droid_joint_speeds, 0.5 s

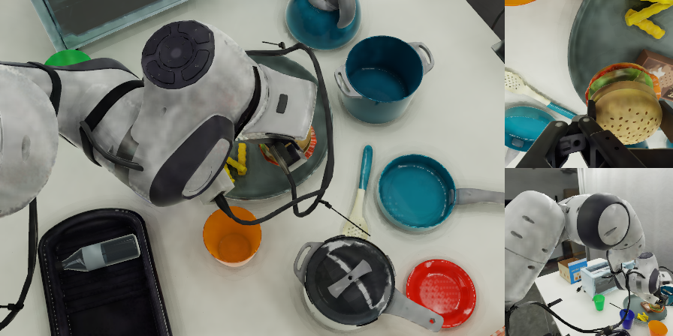R joints -8 41 8 -106 -24 168 23, 726 19 95, 38 -1 -92, 4 100 1, 61. Camera 485 -282 918, 20 32 -93, 85 -53 0

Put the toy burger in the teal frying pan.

[-0.23, 0.18, 0.17, 0.31, 0.06, -0.14, -0.35, 0.76]
